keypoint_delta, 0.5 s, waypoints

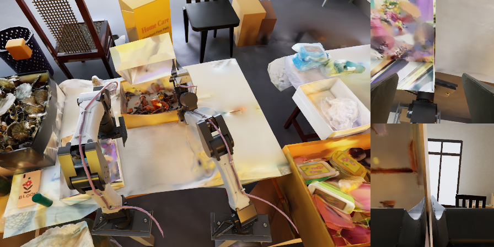R -58 632 747, -21 -71 67, 97 -7 23, 4. L -310 794 420, -9 100 -2, 94 9 32, 87. Camera 934, -1 83 55, 100 1 0

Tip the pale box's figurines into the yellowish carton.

R498503501500495495491495494 L500500499500499504500500502
